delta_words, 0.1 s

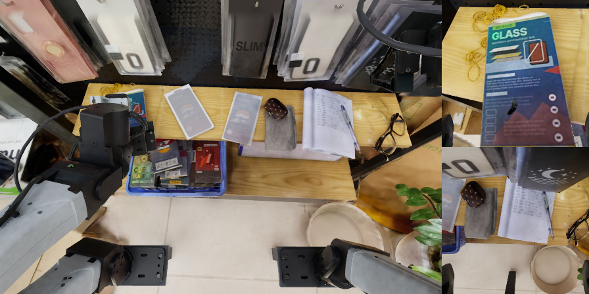R 276 247 218, -2 89 46, 100 1 1, 98. L -238 466 246, -28 64 72, 96 18 21, 98. Camera 1000, 0 92 40, 100 0 0

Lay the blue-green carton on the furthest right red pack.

L left 1 down 5 away 7 tipaway 3 ccw 2 tipleft 1
